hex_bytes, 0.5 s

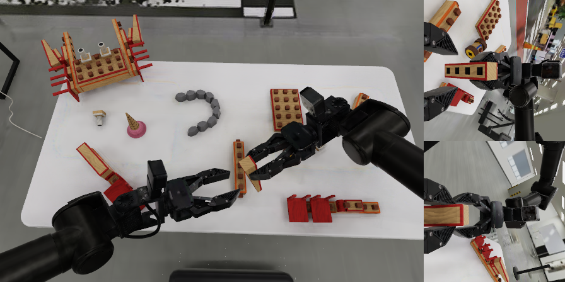R 93 578 169, -85 21 -48, -39 35 85, 31. L 48 601 139, 92 24 31, 38 -34 -86, 51. Camera 740, 0 92 39, 100 0 0

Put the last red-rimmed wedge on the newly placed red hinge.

800800800800800800FFF7EE7F97A180080080080C
